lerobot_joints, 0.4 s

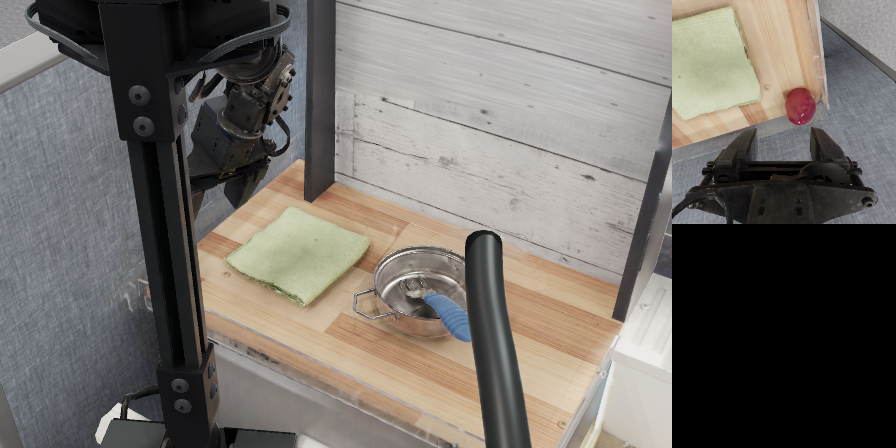R joints 26 5 28 32 50 -67, 242 194 92, -3 37 -93, -96 26 14, 46. Camera -216 -229 540, 67 43 -61, 54 -84 0
{"j1.pos": 25.8, "j2.pos": 4.7, "j3.pos": 28.2, "j4.pos": 31.9, "j5.pos": 49.6, "j6.pos": -66.9, "grip.pos": 90}

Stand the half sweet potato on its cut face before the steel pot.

{"j1.pos": 29.2, "j2.pos": 11.7, "j3.pos": 25.3, "j4.pos": 33.4, "j5.pos": 54.7, "j6.pos": -78.9, "grip.pos": 90}
